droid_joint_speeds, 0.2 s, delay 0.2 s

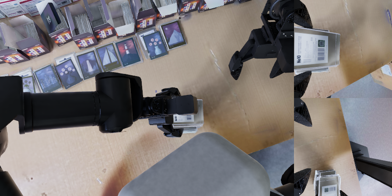R joints 46 -116 -26 -103 -16 -53 75, 257 -312 257, -43 12 -90, 27 96 0, 92. L joints 89 160 62 -117 69 34 -4, 237 -116 118, -16 -53 -83, -96 28 0, 92. Camera 187 21 1020, 15 -5 -99, -32 -95 0

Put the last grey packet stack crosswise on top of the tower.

[0.00, 0.00, 0.00, 0.00, 0.00, 0.00, 0.00, 0.00, -0.41, -0.27, 0.23, -0.44, 0.39, 0.22, -0.03, 0.00]
